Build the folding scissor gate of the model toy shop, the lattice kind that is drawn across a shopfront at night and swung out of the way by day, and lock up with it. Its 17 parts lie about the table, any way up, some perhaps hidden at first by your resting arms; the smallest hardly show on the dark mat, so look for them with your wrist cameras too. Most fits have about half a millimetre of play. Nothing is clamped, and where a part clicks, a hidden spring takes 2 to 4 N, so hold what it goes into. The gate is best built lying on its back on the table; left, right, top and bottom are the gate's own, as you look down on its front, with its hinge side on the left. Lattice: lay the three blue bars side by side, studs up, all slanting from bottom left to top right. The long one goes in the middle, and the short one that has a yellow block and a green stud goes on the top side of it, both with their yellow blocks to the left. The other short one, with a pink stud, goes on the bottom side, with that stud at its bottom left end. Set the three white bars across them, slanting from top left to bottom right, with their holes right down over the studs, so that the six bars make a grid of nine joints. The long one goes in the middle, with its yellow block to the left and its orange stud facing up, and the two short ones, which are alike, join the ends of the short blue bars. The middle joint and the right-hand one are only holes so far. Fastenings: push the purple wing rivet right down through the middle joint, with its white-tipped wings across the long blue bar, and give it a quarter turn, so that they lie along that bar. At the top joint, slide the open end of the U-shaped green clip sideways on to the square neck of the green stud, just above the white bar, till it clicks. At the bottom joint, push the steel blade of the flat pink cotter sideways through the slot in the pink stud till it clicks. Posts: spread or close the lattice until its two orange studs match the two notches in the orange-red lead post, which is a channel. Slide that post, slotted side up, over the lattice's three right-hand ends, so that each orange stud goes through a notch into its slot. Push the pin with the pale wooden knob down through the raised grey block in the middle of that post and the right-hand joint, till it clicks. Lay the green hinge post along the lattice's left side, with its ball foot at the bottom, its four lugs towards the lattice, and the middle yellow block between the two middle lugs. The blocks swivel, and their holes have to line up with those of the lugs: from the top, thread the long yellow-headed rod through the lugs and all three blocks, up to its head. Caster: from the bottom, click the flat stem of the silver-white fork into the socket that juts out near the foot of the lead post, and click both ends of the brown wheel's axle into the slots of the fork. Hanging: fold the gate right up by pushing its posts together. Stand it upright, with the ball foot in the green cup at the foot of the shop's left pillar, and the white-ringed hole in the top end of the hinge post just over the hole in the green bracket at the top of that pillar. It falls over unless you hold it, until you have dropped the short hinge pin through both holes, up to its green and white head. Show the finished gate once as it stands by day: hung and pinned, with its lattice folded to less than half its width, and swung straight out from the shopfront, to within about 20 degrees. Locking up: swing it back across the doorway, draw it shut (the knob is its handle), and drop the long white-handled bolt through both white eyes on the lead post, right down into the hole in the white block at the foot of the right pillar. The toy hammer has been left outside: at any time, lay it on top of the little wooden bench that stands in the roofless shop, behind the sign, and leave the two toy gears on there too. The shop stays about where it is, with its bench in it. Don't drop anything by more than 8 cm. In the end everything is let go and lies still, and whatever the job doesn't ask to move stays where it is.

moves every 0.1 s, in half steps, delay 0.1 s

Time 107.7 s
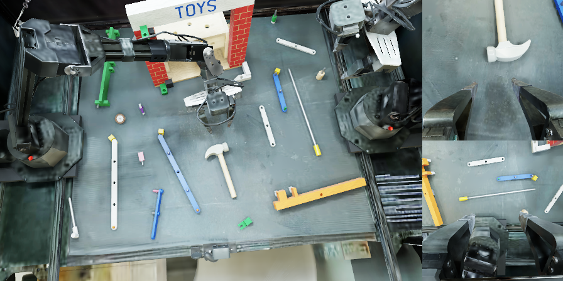C571 R570638338469595500490497599061 L507696319516578439404498472045

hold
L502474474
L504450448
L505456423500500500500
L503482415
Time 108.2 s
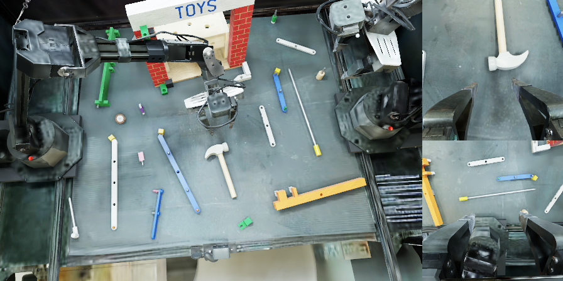C571 R570638338469595500490497599061 L508689313517578440404499472045

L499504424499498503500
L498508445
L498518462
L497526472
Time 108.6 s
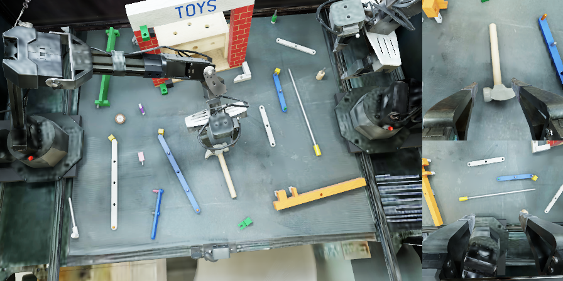C571 R570638338469595500490497599061 L509689301517578440404499472045

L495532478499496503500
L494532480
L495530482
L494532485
